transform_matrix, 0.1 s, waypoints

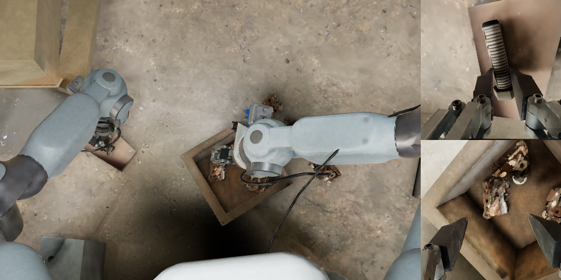R 339 -46 113, 6 22 -97, -24 -94 -23, 65. L 427 258 38, -16 19 -97, 69 -68 -25, 18. Camera 107 20 1450, 21 -2 -98, -10 -99 0
right matrix: 0.970 -0.235 0.062 0.339 -0.243 -0.944 0.224 -0.046 0.006 -0.233 -0.973 0.113; gripper: 0.065
left matrix: 0.708 0.687 -0.161 0.427 0.706 -0.682 0.190 0.258 0.021 -0.248 -0.968 0.038; gripper: 0.018

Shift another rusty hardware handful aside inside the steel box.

right matrix: 0.958 -0.275 0.077 0.337 -0.286 -0.929 0.237 -0.042 0.006 -0.249 -0.968 0.095; gripper: 0.066
left matrix: 0.708 0.687 -0.161 0.427 0.705 -0.682 0.191 0.258 0.021 -0.249 -0.968 0.038; gripper: 0.000
